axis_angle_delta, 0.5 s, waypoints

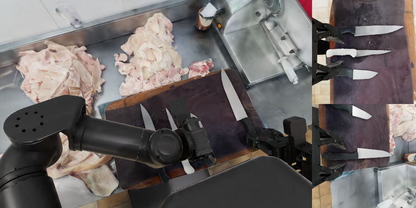R 177 -354 63, 56 -3 -83, -5 -100 0, 49. L 205 -59 89, 1 -1 -100, -3 -100 1, 56. Camera 169 56 807, 31 -10 -95, -31 -95 0

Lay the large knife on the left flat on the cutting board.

right position: 0.0 0.0 -1.6; rotation: -0.03 0.87 0.49 0.3; gripper: 0.7
left position: 0.0 0.0 0.0; rotation: 0.28 -0.24 0.93 0.1; gripper: 5.6
